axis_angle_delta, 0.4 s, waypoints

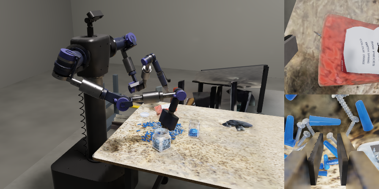R 529 -185 19, -26 -25 -93, 69 -72 0, 14. L 434 309 154, 38 14 -91, 35 -94 0, 86. Camera 937 -1677 874, -32 88 -34, 94 34 0

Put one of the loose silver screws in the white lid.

right position: 0.0 0.0 0.0; rotation: 0.74 -0.64 -0.22 0.8; gripper: 0.0
left position: 0.0 0.0 0.0; rotation: -0.37 0.85 0.38 0.8; gripper: 8.6
